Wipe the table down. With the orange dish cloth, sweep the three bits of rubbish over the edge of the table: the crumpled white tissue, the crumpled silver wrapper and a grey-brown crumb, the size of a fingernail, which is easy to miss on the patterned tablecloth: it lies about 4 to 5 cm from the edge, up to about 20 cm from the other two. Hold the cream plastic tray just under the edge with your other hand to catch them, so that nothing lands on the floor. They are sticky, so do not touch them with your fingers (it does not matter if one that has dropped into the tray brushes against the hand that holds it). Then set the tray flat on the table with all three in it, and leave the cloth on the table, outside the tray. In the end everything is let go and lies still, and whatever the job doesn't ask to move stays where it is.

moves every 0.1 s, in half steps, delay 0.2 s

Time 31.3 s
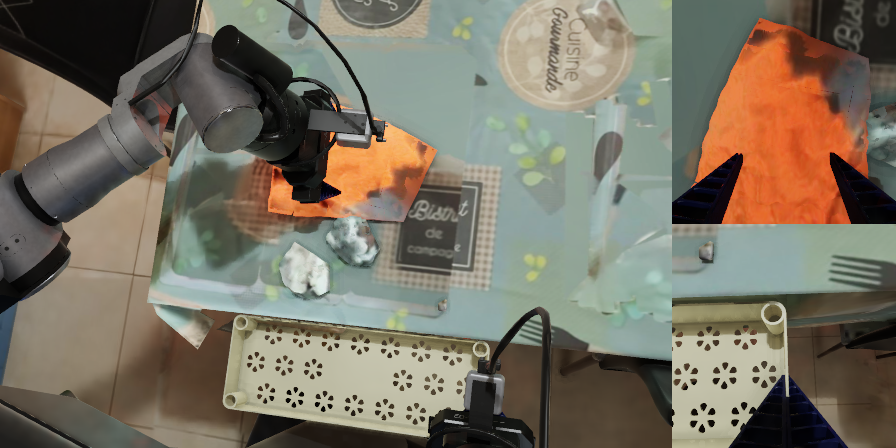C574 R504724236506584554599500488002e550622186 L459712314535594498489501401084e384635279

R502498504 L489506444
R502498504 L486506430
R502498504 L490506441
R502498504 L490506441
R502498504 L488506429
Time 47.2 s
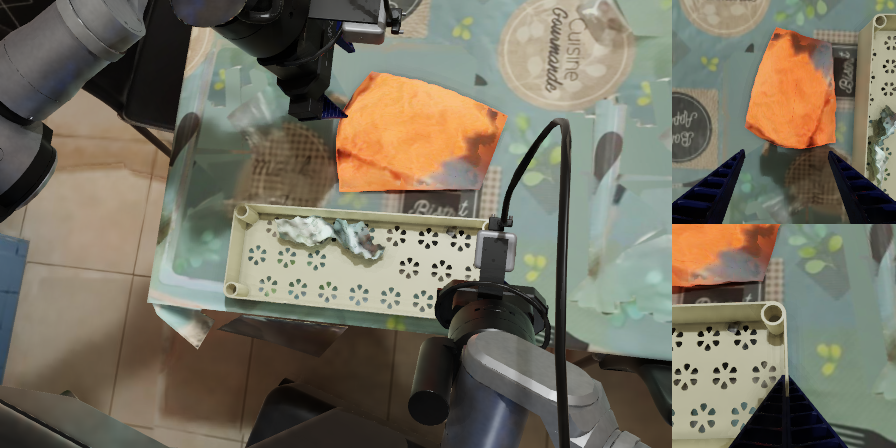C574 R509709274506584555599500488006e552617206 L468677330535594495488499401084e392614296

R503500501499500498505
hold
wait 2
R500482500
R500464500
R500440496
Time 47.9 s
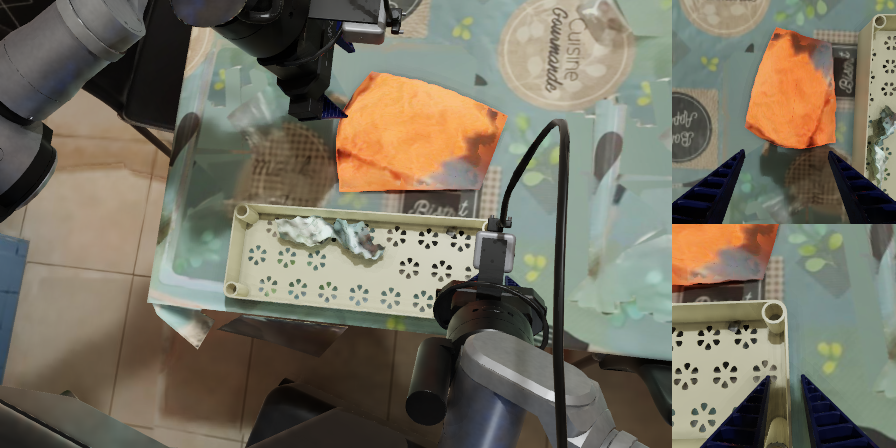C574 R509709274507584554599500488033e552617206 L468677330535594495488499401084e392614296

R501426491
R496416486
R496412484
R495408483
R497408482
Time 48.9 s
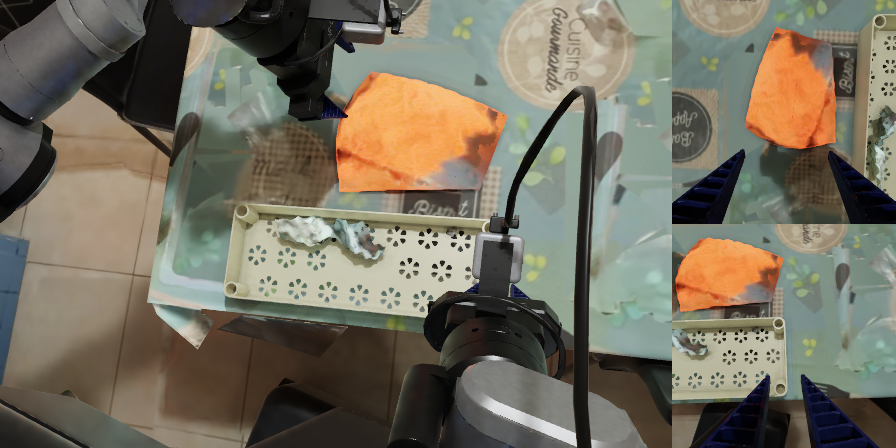C574 R508680268507584554599500488033e559603204 L468677330535594495488499401084e392614296

hold
hold
hold
hold
hold
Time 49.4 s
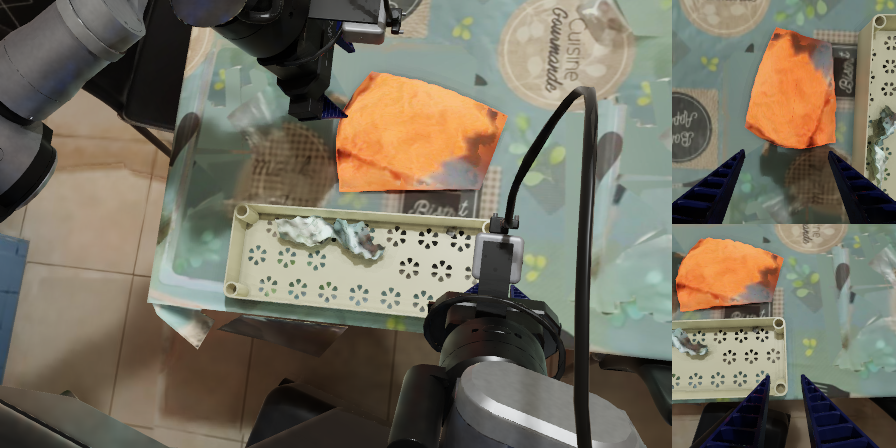C574 R508680268507584554599500488033e559603204 L468677330535594495488499401084e392614296

hold
hold
hold
hold
hold
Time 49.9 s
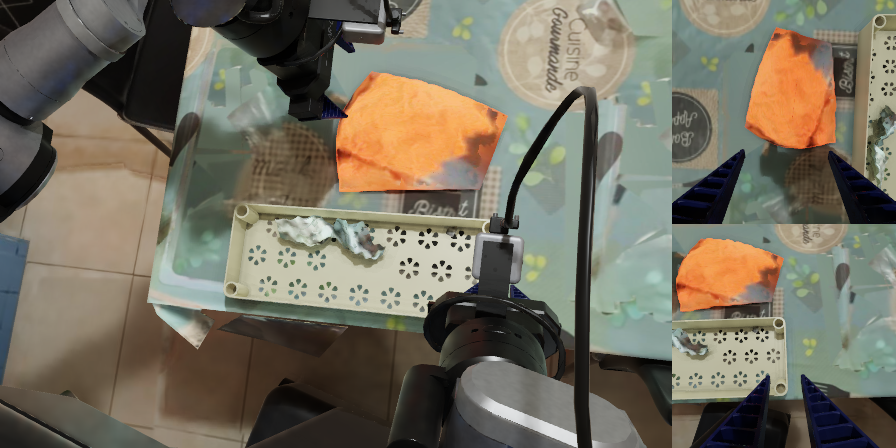C574 R508679268507584554599500488033e559603204 L468677330535594495488499401084e392614296

done
